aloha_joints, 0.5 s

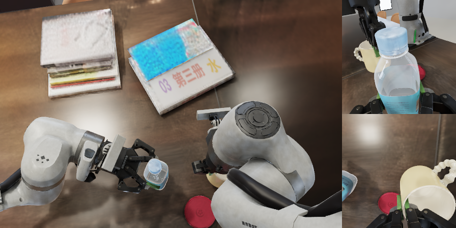R joints 34 -21 5 -169 11 150 26, 258 -93 109, -1 7 -100, 9 -99 -7, 6. L joints -98 -74 115 -154 10 138 112, 262 46 104, -41 -87 -25, -90 43 1, 57. Camera 115 36 848, 39 -5 -92, -13 -99 0
[-1.703, -1.295, 2.005, -2.695, 0.171, 2.411, 1.959, 0.65, 0.597, -0.367, 0.083, -2.954, 0.189, 2.624, 0.451, 0.07]

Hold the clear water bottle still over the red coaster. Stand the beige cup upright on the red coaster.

[-1.663, -1.271, 2.023, -2.761, 0.198, 2.412, 1.977, 0.19, 0.585, -0.382, 0.246, -2.965, 0.266, 2.648, 0.893, 0.00]
